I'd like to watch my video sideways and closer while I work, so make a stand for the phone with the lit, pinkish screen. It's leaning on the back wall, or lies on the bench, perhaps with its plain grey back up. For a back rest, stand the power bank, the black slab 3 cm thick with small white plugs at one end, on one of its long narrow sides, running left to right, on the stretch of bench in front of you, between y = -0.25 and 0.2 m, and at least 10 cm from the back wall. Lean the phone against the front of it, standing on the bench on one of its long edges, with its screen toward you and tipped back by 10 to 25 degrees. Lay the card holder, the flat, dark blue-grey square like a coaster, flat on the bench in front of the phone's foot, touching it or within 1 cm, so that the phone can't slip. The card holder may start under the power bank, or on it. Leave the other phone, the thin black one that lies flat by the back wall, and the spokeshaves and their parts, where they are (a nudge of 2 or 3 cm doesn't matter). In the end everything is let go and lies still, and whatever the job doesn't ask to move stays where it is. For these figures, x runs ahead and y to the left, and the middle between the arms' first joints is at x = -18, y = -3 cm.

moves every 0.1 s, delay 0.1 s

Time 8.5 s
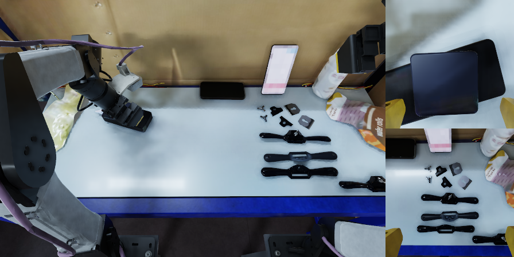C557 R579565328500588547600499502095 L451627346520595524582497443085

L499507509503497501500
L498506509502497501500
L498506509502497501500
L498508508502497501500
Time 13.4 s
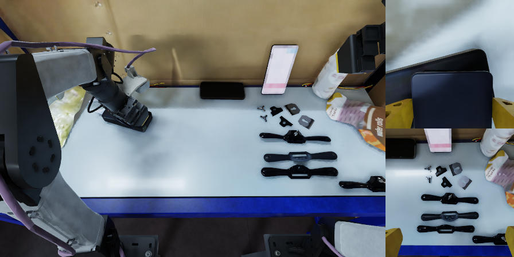C557 R579565328500588547600499502095 L457628345517596523585497448067

L525480492506487499490
L526486492506485499490
L534487488507484499490
L529482496509487499490
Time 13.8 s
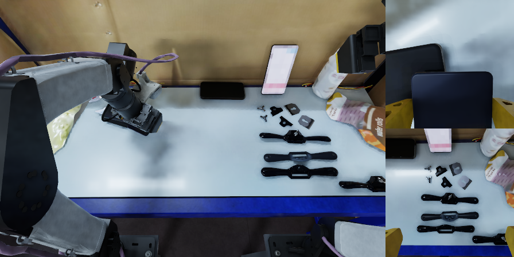C557 R579565328500588547600499502095 L467629337513597521590497456067

L527481500510485498490
L529482499510483498490
L534485494510482498490
L529484497509485497490
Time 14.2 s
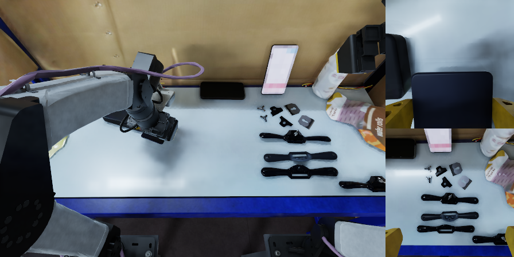C557 R579565328500588547600499502095 L477630332509597523594499466067

L528483499510484497490
L530484498510482497490
L537486493510482497490
L530485496509485496490
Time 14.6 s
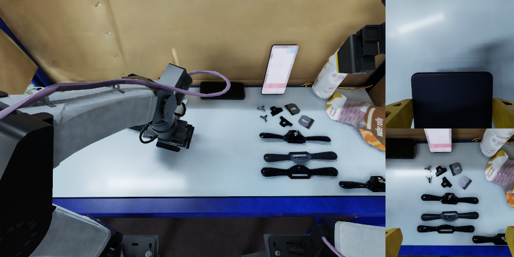C557 R579565328500588547600499502095 L487631326504597525597502476067

L527488498508483496490
L528491497508482497490
L532493495507483497490
L529492498507486496490
